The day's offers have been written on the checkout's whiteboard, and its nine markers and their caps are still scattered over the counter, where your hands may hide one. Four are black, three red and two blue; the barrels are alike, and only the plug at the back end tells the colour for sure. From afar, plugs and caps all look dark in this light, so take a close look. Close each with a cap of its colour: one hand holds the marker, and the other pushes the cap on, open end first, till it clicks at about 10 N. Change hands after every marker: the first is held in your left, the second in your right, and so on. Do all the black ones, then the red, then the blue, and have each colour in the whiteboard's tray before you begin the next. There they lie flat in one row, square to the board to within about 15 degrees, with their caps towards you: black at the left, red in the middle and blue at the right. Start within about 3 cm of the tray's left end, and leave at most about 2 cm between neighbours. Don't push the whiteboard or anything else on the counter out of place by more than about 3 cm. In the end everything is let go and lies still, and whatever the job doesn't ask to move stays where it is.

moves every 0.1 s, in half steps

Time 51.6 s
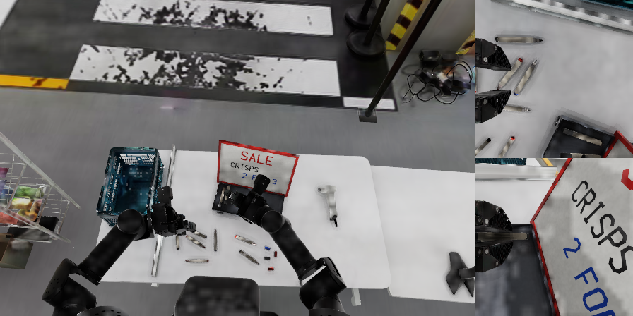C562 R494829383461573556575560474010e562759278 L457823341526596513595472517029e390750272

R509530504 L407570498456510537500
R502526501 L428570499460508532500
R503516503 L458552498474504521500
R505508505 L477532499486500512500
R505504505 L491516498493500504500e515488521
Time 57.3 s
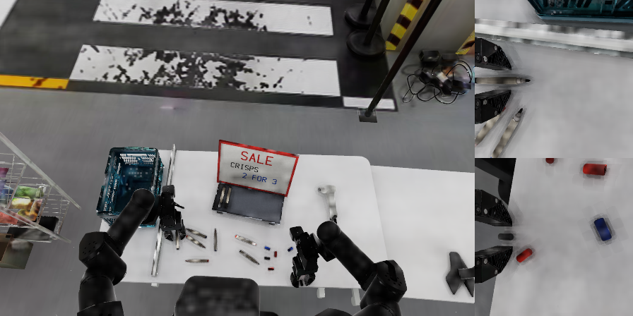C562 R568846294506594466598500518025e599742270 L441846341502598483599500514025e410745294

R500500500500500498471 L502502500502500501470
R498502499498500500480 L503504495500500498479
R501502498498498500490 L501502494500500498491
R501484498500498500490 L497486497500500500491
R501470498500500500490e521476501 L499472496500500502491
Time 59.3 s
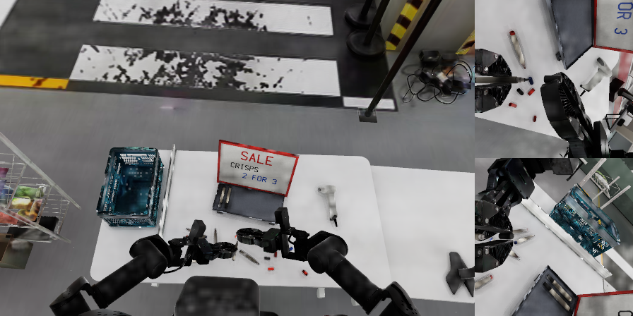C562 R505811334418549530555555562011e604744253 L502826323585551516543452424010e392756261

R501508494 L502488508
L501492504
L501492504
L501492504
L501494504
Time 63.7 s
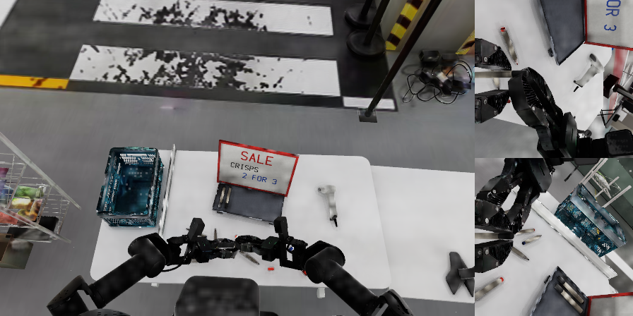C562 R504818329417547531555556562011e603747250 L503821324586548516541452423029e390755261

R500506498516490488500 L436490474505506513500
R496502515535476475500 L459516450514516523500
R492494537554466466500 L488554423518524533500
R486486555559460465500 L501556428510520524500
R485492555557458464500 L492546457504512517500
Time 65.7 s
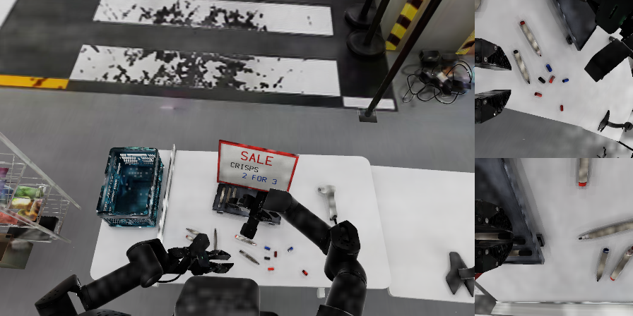C562 R499834373449580533423441523011e575738294 L498825311578562510535471411029e384750260

R503516503
R500508500
hold
hold
hold
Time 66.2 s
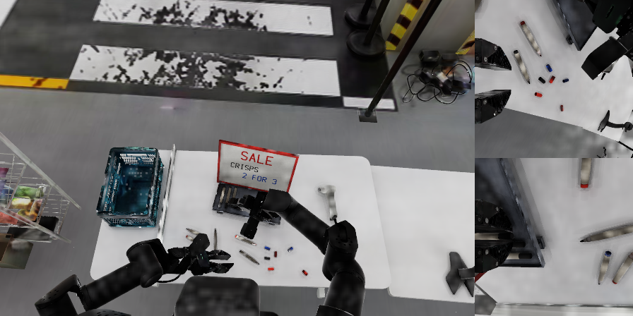C562 R499835373449580533423441523011e574739294 L498825312578562510535471411029e384750260

R500500498500500500514
hold
R504486499
R510474498500502500494
R520442473509482487491
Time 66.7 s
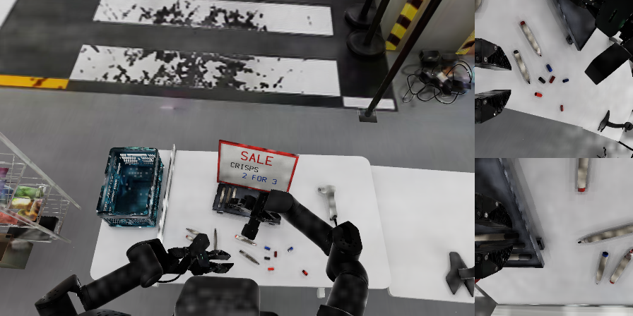C562 R501832370451581532420443521020e578737293 L498825312578562510535471411029e384750260

R529418448519462477493
R528430419524448472500
R526458395525440467500
R525488375521434468500
R524500377519434469500
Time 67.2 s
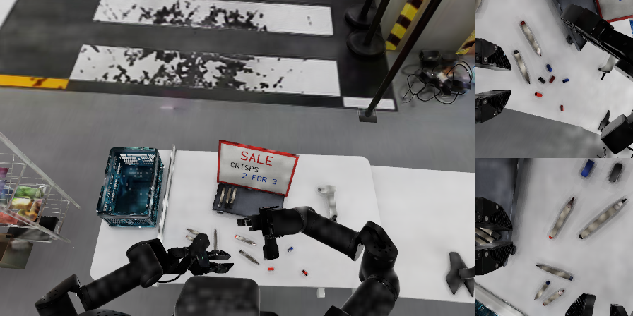C562 R510823347460588527410469468015e595727288 L498825312578562510535471411029e384750260

R524518379519434469500
R522530379517432469500e518498481
R518546395512438472500e504510491
R511556411509444477500
R505550443506460484500
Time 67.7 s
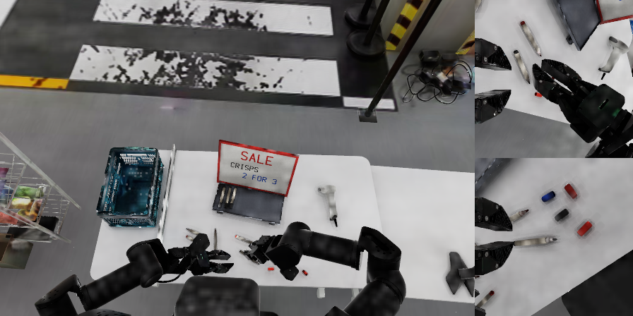C562 R516834323470593521437498422015e598726286 L498825312578562510535471411029e384750260

R501540469502476489500
R500518492501490496500
R502506500
hold
hold
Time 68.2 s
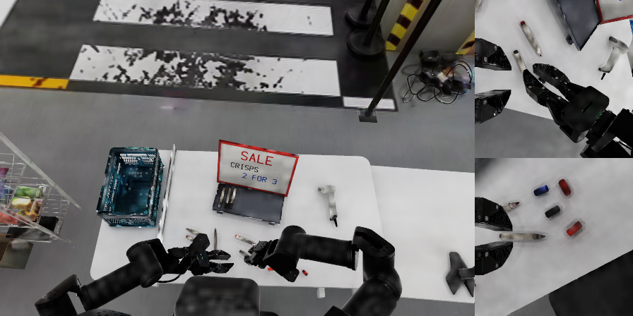C562 R516837320472594520443500418015e596728287 L498825312578562510535471411029e384750260

hold
hold
R500508502500500500515
R500518502500500500515
R500532498500500500511
R500542498
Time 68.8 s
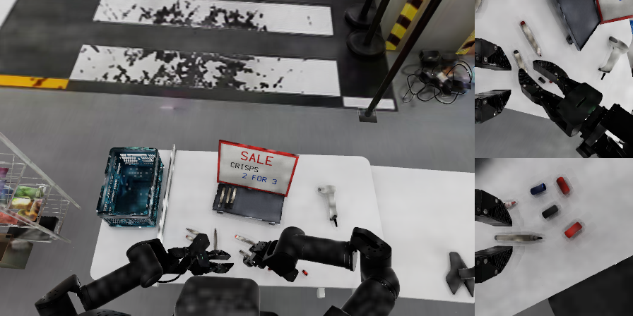C562 R516842321472594520443501418029e594729287 L498825312578562510535471411029e384750260

R501534496
R501522496
R500510498
hold
hold
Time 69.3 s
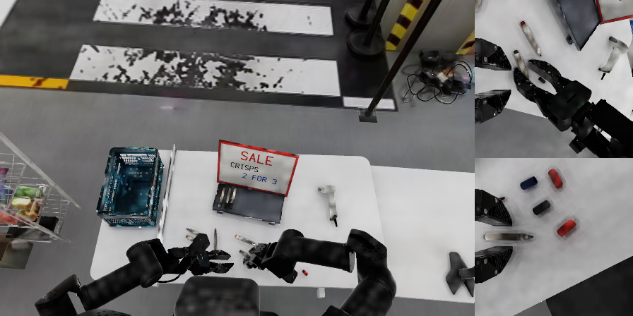C562 R516846320472594520443500418029e593732287 L498825312578562510535471411029e384750260

hold
R500500500500500500471
R500500500500500500471
R500500500500500500480
R502498501500500500491
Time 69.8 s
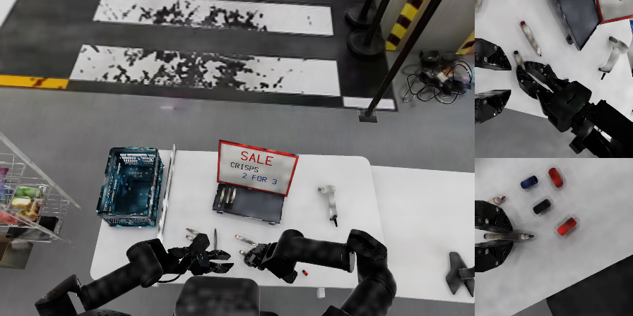C562 R516845320472594520443500418010e594731287 L498825312578562510535471411029e384750260

R502482501500500500491
R500468500500500500491
R501432520496504509491
R500402535490508519491
R509404586484516528491 L515500504506510509500
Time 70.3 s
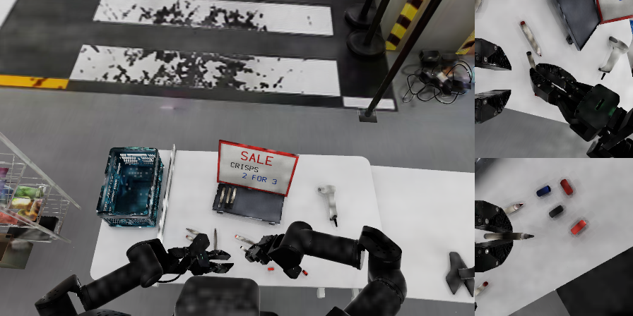C562 R516834321466593515441492420010e598725286 L498825312578562510535471411029e384750260

R510420617476520537491 L531500509512522518500
R523444647472526536491 L593492527523544527500
R524462651470524536491 L635500537528560539500
R520478625472520529491e432514549 L639518540525562535500
R523490604477518522491 L610550539523556534500
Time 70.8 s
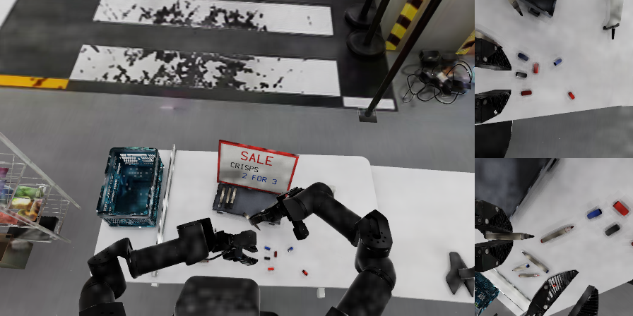C562 R518820350438578499439451438010e591722294 L522826317561579496500494400029e411752286

R510496559481514517491 L553564524512536526500
R512504532487510507491 L517552512508520515500
R509504510492504502491 L494534510504506507500
R503502503 L502508500
hold
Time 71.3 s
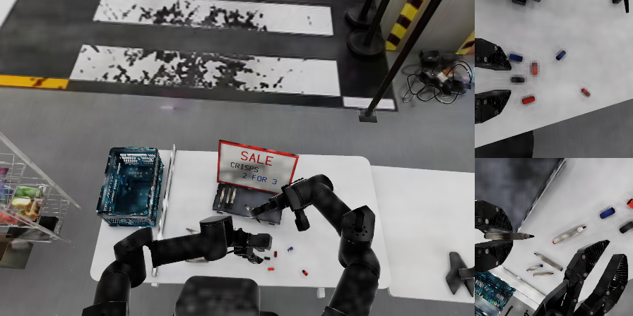C562 R519820358431573496440440448010e581724300 L528837320549587491483500401029e427750294

hold
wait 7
L508504498
L516508496
L529516493
L535526492
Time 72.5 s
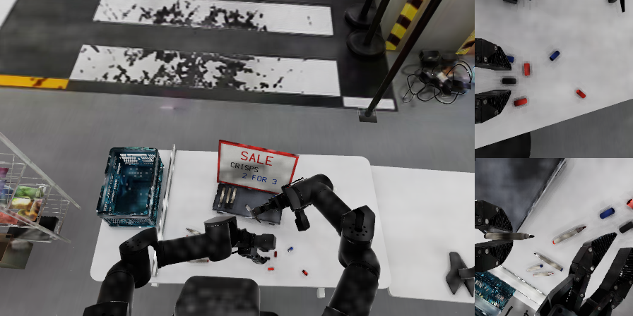C562 R519820358431573496440440448010e581724300 L533838319550586491483500402029e430750294

L531534491
L517540496
L506534499
L501524498
L500512500
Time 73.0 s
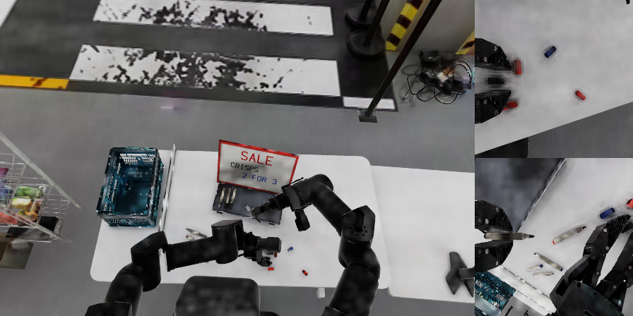C562 R519820358431573496440440448010e581724300 L537845319549586491483500401029e437752292

L498506499
L498504499
hold
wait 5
L498500500498500500470
L500500500498500500470
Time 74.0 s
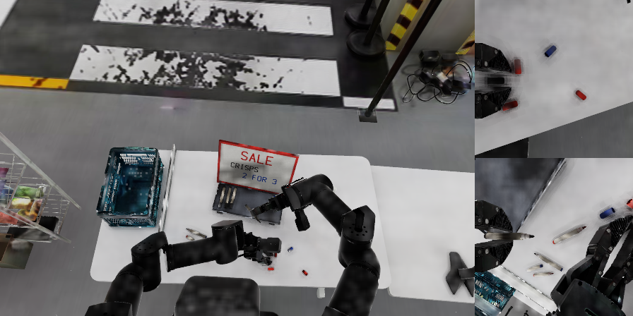C562 R519820358431573496440440448010e581724300 L537845319550586491483500402015e437752292

L498500500500500500480
L499502496500500500491
L499486496498500500491
L500470498498500500491
R490498478492500500491 L504426501516516482491
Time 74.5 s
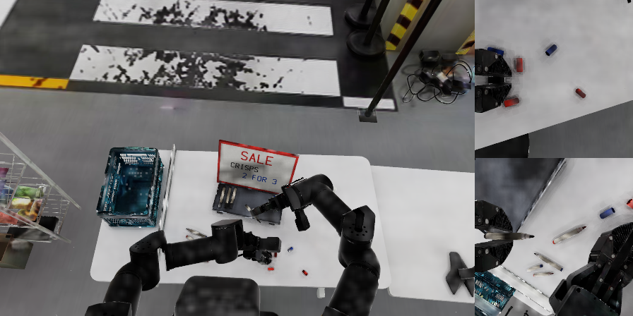C562 R519820358432573495439439449010e581724299 L537841318551586491481501402010e434751292

R481496455482502502491 L508392498530530462491
R480490418474502502491 L501404487542540451491
R488490392469502499491 L504422481551544447491
R502494415481500498491 L494448475556540450491
R512498456 L491460480558534449491
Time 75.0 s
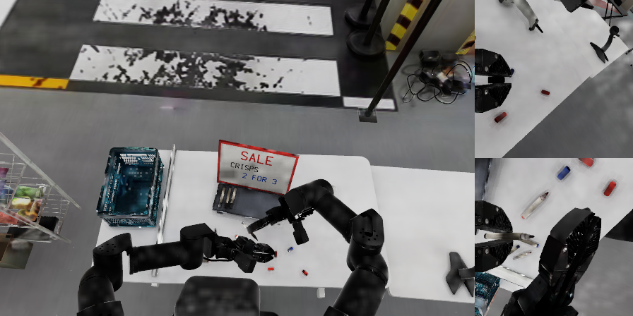C562 R516818340431571483439431461010e586723297 L537821317579561501463550422010e411749290

R512498483 L485474487562528452491
R504502493 L475484500565522453491
R500502498 L470492511562514458491
L463502527558508466491e515518486
L473504525532504480491
